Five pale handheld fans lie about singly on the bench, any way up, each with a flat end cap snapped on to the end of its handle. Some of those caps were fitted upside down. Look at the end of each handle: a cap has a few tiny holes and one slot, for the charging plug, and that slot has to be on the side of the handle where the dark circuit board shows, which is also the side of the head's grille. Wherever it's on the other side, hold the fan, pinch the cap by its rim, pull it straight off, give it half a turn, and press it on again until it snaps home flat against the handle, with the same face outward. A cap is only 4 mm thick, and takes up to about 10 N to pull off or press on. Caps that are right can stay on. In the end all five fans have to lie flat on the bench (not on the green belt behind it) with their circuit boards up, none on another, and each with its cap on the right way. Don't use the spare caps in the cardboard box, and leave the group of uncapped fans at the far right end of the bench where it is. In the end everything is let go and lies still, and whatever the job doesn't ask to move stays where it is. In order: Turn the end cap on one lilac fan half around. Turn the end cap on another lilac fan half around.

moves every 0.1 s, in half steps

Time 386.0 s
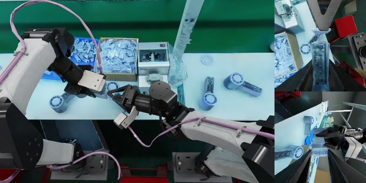C567 R475633305409522535478403507039 L462642308544589485469499405030

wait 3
R502504502 L502500500
R504508504 L504498498
R504506502 L506498497
R502504500 L508498497
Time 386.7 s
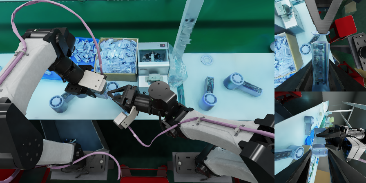C567 R475634305409523535478403507039 L463642308543589484469499405030

L510498497
L510496497
L510494499
L512494499
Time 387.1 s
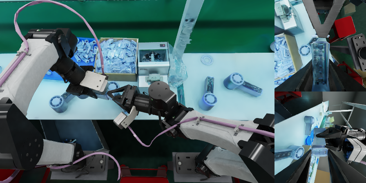C567 R475635305409523535478403507039 L464642307543589483469497405030

L514494497
R502496498 L516492497
R502496498 L516492497
R502494500 L518490497506500499490
